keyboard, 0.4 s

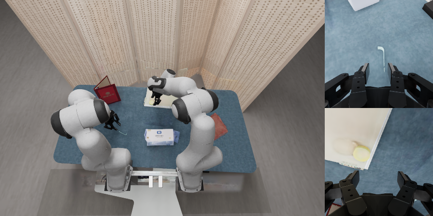R -53 1152 704, -38 91 -15, 25 -5 -97, 68. L -328 1189 490, 50 82 -27, -48 1 -88, 34. Camera 1264, 1 88 48, 100 -2 0

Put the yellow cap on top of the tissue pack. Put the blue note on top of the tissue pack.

R> a3 f3 w9 i1 L> f1
